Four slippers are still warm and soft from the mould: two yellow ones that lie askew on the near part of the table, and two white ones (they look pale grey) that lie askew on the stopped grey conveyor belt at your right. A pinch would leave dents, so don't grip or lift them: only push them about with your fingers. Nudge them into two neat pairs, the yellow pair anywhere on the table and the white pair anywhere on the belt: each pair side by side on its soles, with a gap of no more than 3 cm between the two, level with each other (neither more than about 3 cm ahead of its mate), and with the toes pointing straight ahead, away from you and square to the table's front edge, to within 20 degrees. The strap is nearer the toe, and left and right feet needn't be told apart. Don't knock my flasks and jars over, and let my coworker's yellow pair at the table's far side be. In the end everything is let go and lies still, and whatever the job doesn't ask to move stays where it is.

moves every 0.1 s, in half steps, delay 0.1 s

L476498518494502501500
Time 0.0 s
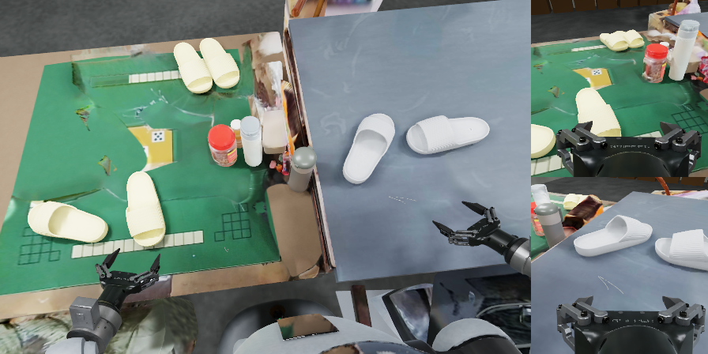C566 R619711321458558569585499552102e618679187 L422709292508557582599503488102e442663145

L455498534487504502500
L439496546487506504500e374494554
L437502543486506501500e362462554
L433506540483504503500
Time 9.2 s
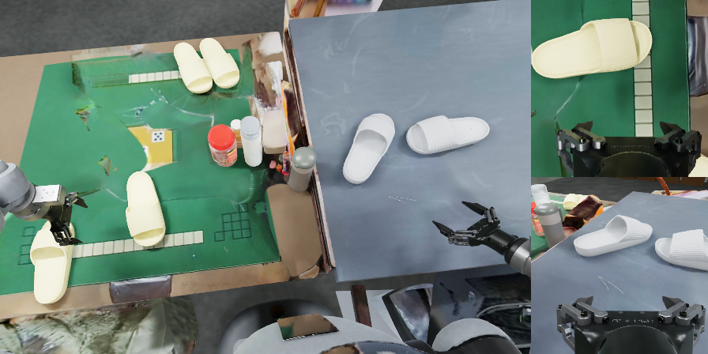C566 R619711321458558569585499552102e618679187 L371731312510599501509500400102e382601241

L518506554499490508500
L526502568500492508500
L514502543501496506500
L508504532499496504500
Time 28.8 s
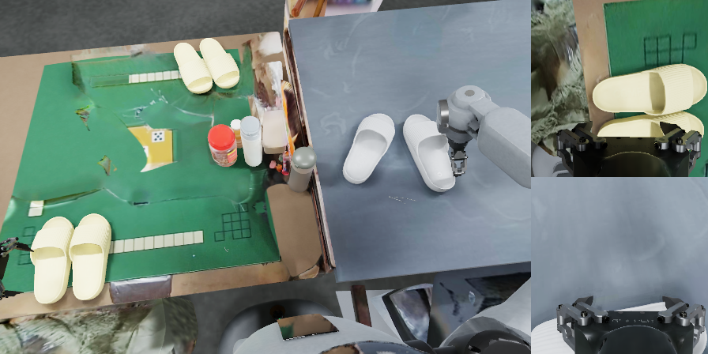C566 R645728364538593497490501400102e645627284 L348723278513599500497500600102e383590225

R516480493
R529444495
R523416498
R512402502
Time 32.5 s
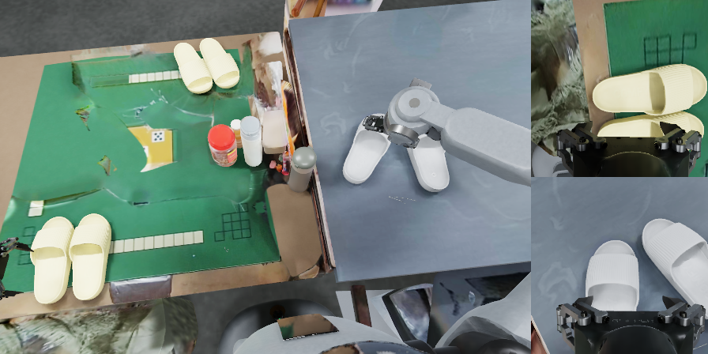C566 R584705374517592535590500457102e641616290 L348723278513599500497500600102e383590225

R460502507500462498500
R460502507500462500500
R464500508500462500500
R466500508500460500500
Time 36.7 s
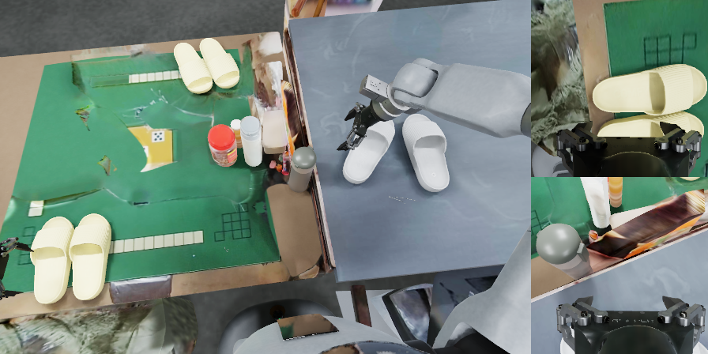C566 R553714376464592512528498596102e615590305 L348723278513599500497500600102e383590225

R504564503
R505570497
R524548492
R543528488
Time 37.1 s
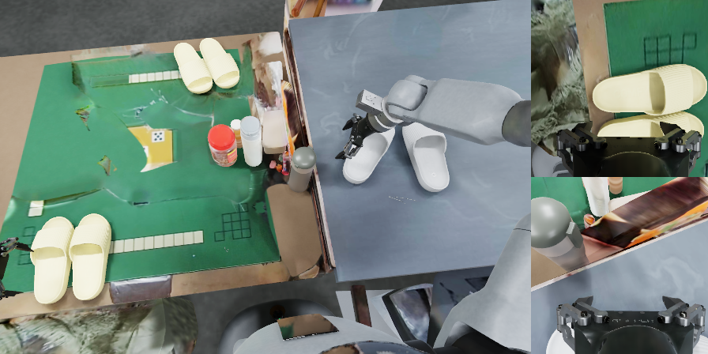C566 R555727376464593512528498596102e615596308 L348723278513599500497500600102e383590225

R557512478e546508474
R557504466e551502467
R544498461498486500500
R532496461500470500500
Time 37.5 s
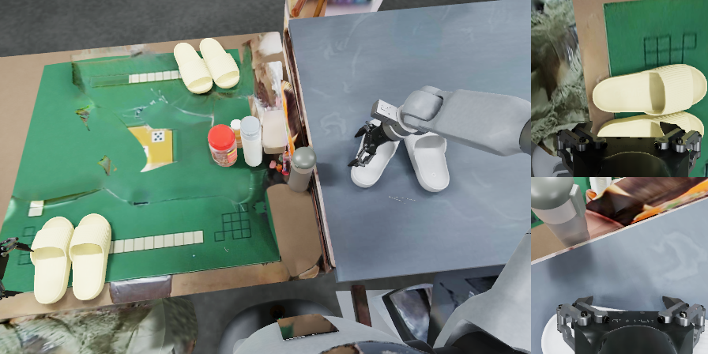C566 R565730370464593511526498597102e621598304 L348723278513599500497500600102e383590225

R530498469500462500500
R534498472500462498500
R536498480500464498500
R536498480500462498500
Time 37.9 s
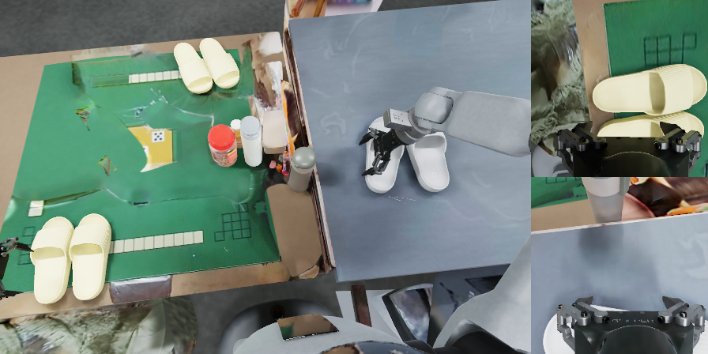C566 R572729362463593501498499600102e623597303 L348723278513599500497500600102e383590225

R539498485502462498500
R540500483500462498500e506512499
R514490488500478498500e507504495
R482478497
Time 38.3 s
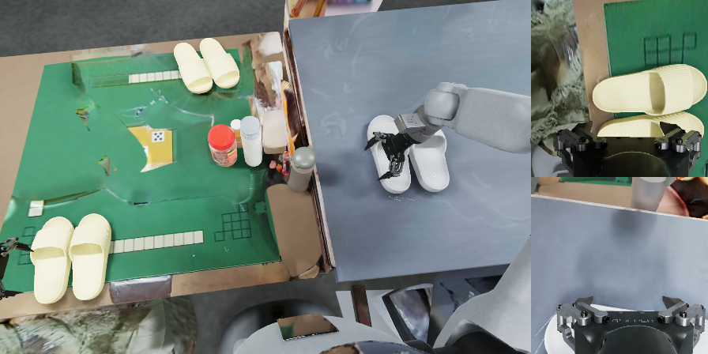C566 R579729358465593491473499596102e623598303 L348723278513599500497500600102e383590225

R471442494
R472412495
R480398500
R486400499
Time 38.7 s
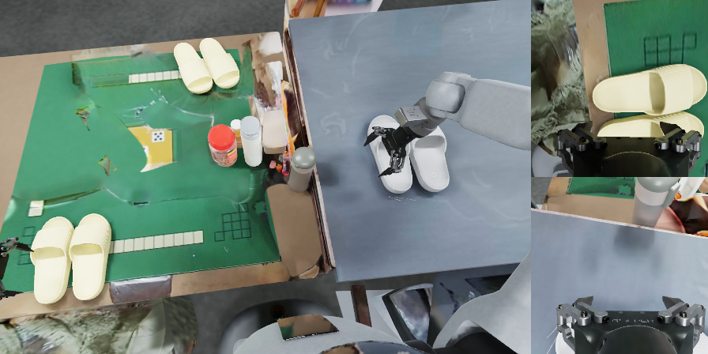C566 R576717357465593490471499596102e625592299 L348723278513599500497500600102e383590225

R494440501
R495476503e510498490
Re509508498
R494498499
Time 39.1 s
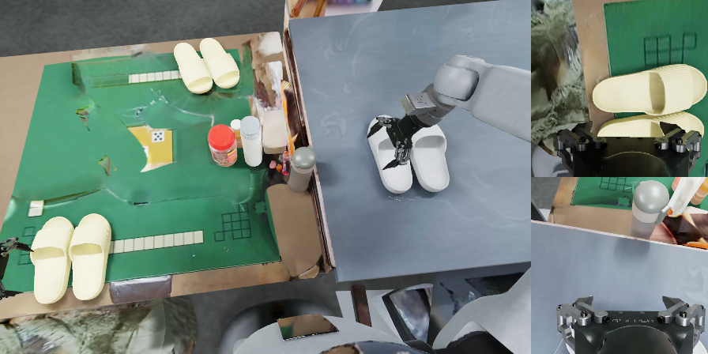C566 R575707357465593491471498596102e627587295 L348723278513599500497500600102e383590225

hold
hold
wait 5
R500470500
R500440500
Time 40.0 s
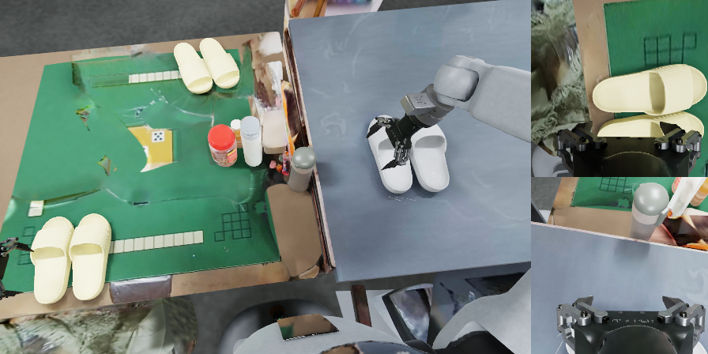C566 R574707356465593491471498596102e627587295 L348723278513599500497500600102e383590225

R497406506
R497392504
R497428504
R499474504e508500491
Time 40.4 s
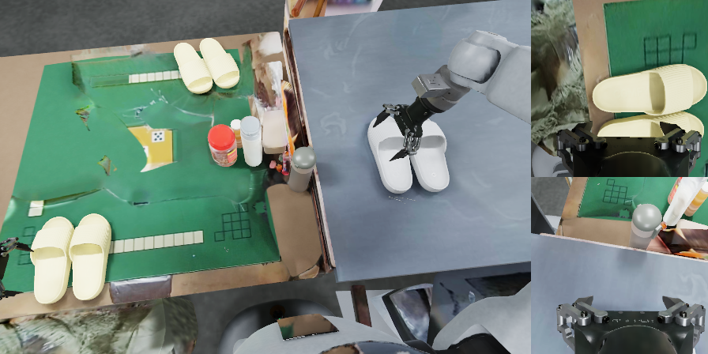C566 R574690356465593491471498596102e629581289 L348723278513599500497500600102e383590225

R500500498e506508499
hold
hold
hold
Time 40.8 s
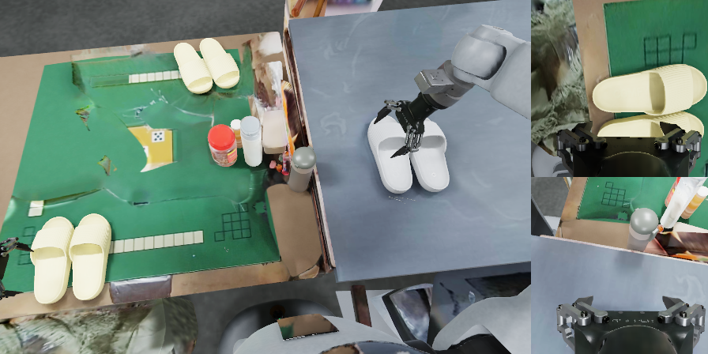C566 R574689356465593491471498596102e630581288 L348723278513599500497500600102e383590225

hold
hold
hold
hold
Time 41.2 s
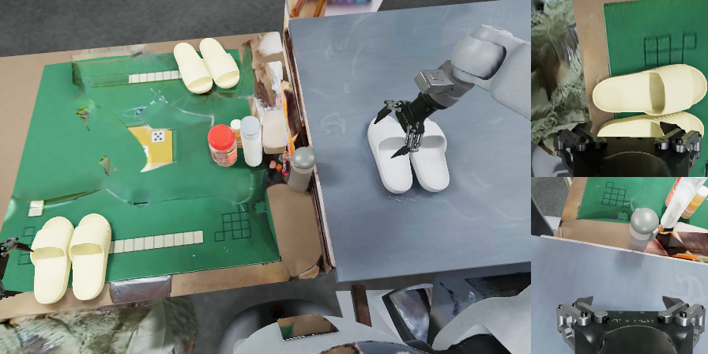C566 R574689356465593491471498596102e630581288 L348723278513599500497500600102e383590225

hold
hold
hold
hold
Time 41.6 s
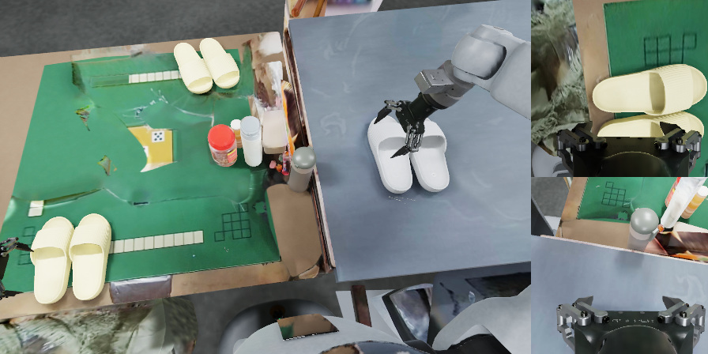C566 R574689356465593491471498596102e630581288 L348723278513599500497500600102e383590225

hold
hold
hold
hold
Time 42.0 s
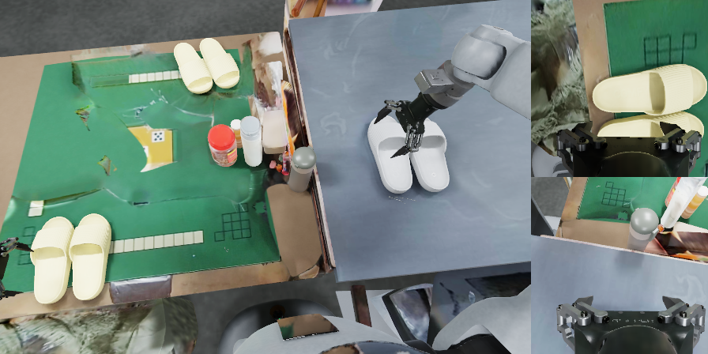C566 R574689356465593491471498596102e630581288 L348723278513599500497500600102e383590225

done
